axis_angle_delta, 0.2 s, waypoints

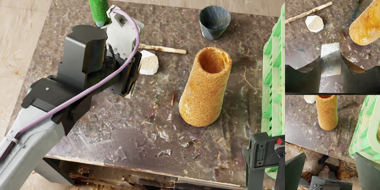R 154 -203 368, 85 15 -50, 18 -98 0, 87. L 361 38 234, 66 -49 -56, -58 -82 3, 30. Camera -3 -17 868, 44 4 -90, 2 -100 -3

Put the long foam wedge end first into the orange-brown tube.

right position: 0.0 0.0 0.0; rotation: -0.64 0.59 0.49 0.1
left position: -0.9 -2.5 5.1; rotation: -0.65 -0.70 -0.31 12.6; gripper: 0.0
